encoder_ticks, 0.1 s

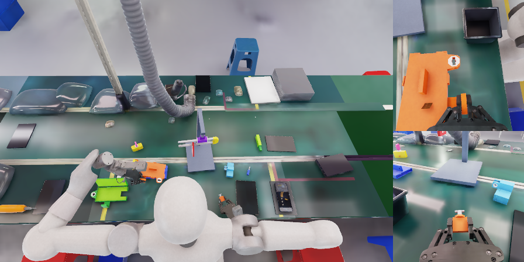R joints -12 83 -82 -127 10 -41 -60, 210 -196 57, 90 38 -22, 39 -92 2, 25. L joints -110 84 106 -115 -39 23 -79, 293 231 193, -6 -54 -84, -100 6 3, 8. Camera -97 -16 1244, 55 -3 -84, -4 -100 2
1911,2989,1113,605,2157,1585,1365,25,793,3008,3254,740,1609,2314,1145,8

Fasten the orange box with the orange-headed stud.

1944,2994,1142,594,2117,1620,1403,0,793,3008,3254,740,1609,2314,1145,0
